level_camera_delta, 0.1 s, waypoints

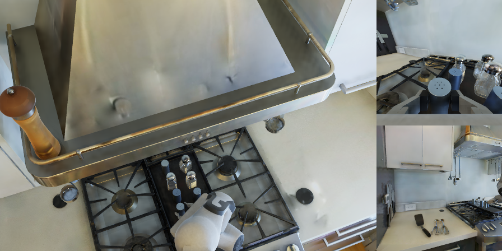R -36 1423 515, -68 44 59, 66 2 75, 30. Camera 1566, -1 85 53, 100 1 0

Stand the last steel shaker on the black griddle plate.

R504516502503504500495
